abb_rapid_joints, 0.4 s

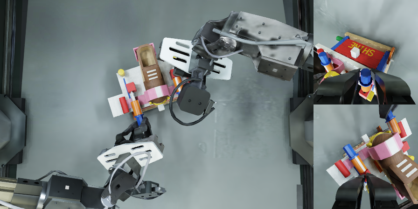R joints -25 7 10 15 59 -107, 139 -51 146, -11 30 -95, 25 93 27, 0. L joints -17 14 14 46 64 25, 22 37 122, 60 -26 -76, -26 83 -50, 15. Camera 24 -4 714, 7 0 -100, 0 -100 -1
T_ROB_R: MoveAbsJ [-25.2,7.0,10.2,15.4,58.9,-106.9], vmax, fine, tool0;
T_ROB_R: g_MoveTo 0.0;
T_ROB_L: MoveAbsJ [-16.9,14.4,14.2,45.8,64.4,24.8], vmax, fine, tool0;
T_ROB_L: g_MoveTo 14.8;

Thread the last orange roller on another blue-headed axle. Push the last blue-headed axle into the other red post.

T_ROB_R: MoveAbsJ [-25.3,8.8,12.2,14.8,59.7,-106.8], vmax, fine, tool0;
T_ROB_L: MoveAbsJ [-16.2,14.4,14.2,45.8,64.4,25.2], vmax, fine, tool0;
T_ROB_L: g_MoveTo 0.0;
